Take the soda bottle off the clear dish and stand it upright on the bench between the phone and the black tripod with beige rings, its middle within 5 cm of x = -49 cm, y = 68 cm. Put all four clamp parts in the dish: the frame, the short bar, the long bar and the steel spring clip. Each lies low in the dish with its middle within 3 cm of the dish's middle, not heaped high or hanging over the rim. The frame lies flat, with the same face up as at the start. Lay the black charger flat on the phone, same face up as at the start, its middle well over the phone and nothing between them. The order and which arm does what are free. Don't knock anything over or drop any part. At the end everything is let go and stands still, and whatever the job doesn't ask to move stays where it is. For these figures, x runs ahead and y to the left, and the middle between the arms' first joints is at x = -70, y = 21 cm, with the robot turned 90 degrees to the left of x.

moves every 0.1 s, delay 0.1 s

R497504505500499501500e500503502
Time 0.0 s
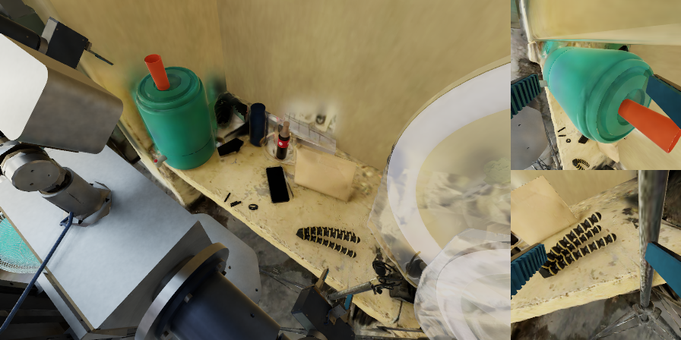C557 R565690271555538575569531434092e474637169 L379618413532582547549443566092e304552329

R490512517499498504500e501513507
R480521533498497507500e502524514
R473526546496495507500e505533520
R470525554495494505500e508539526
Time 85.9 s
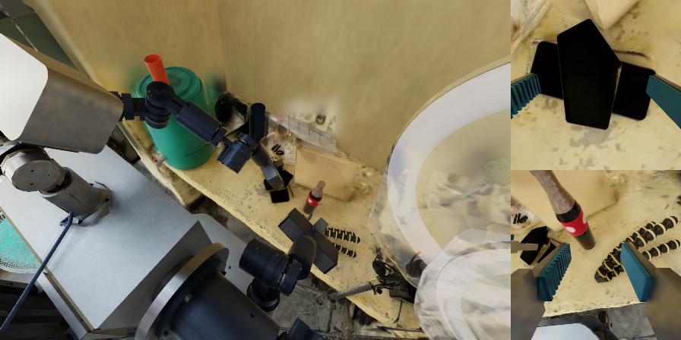C557 R551675313540569560570519432046e495679239 L526706371538591515537499407092e435611379

hold
hold
hold
hold
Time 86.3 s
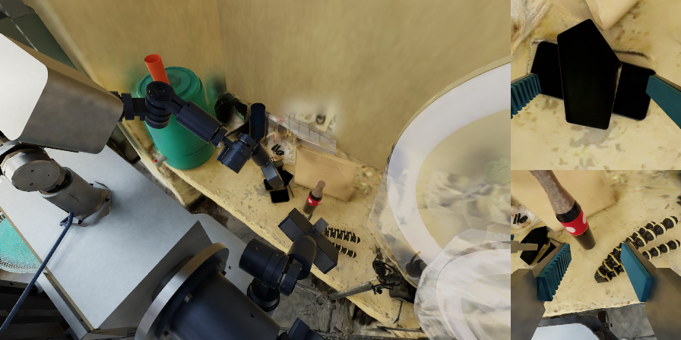C557 R551675313540569560570519432046e495679239 L526706371538591515537499407092e435611379

hold
hold
hold
hold
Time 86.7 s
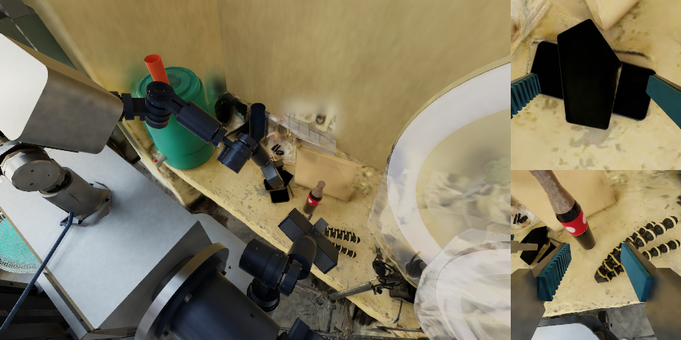C557 R551675313540569560570519432046e495679239 L526706371538591515537499407092e435611379

done
